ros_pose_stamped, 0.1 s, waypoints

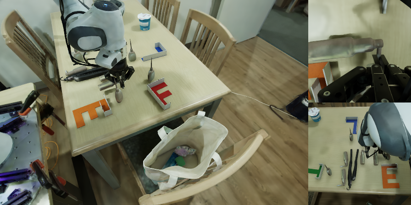R 493 116 48, 1 5 -100, 99 -14 0, 7. Camera 353 -426 584, 31 54 -78, 87 -50 0
pose: {position: {x: 0.4926, y: 0.1157, z: 0.0479}, orientation: {x: -0.755, y: -0.656, z: -0.021, w: 0.018}}
gripper: {position: 0.0067}

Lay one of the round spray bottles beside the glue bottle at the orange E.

pose: {position: {x: 0.5037, y: 0.1192, z: 0.0262}, orientation: {x: -0.752, y: -0.659, z: -0.018, w: 0.015}}
gripper: {position: 0.0001}
